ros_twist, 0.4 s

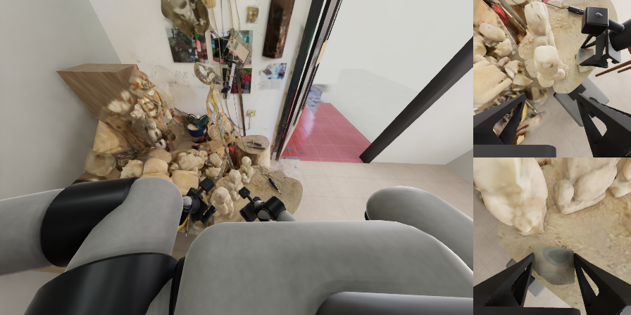R 342 3 80, 30 35 -89, 67 -74 -7, 68. L 317 183 210, 42 -35 -84, -66 -75 -1, 89. Base. Camera 63 60 754, 70 -1 -72, -1 -100 0

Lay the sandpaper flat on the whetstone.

right_twist: {linear: {x: -0.025, y: 0.007, z: -0.030}, angular: {x: 0.00, y: 0.01, z: 0.02}}
right_gripper: {position: 0.061}
left_twist: {linear: {x: 0.000, y: 0.000, z: 0.000}, angular: {x: 0.00, y: 0.00, z: 0.00}}
left_gripper: {position: 0.090}
cmd_vel: {linear: {x: 0.000, y: 0.000}, angular: {z: 0.000}}
